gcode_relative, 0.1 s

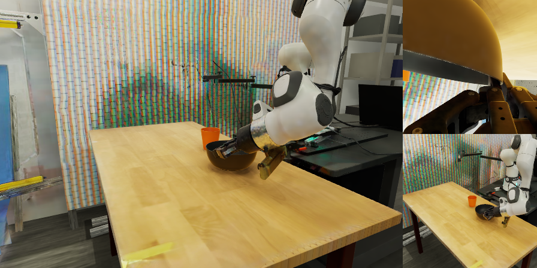R 568 201 70, 30 -82 -48, 88 43 -19, 6. Camera 951 869 319, -43 -87 -24, -90 44 0

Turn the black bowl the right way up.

G91 G1 X0.0 Y0.0 Z0.0 A0.0 B0.0 C0.0 S0.3
